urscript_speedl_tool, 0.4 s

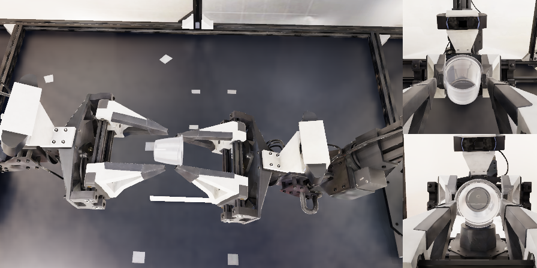R -22 452 194, -90 -43 1, 1 0 100, 38. L -57 444 196, 100 -8 -4, -4 -1 -100, 47. Camera 697, 0 90 44, 100 0 0

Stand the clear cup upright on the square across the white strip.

speedl(in_tool([0.006, -0.014, -0.057, 0.03, -0.45, 0.01]), a=5) # right
rq_move(135) # right
speedl(in_tool([0.010, -0.002, -0.065, 0.00, 0.00, 0.00]), a=5) # left
rq_move(45) # left
